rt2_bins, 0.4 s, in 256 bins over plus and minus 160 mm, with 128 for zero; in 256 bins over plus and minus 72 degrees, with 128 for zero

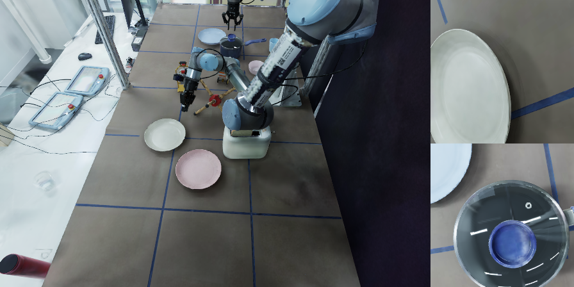R 307 -372 218, 1 0 -100, -98 19 0, 40. L 564 256 90, 26 60 -76, -36 -67 -65, 22. Camera 371 1121 1008, 1 -57 -82, -100 -4 1

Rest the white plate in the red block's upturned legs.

0 128 128 128 128 128 128 140 128 128 128 128 128 127 191
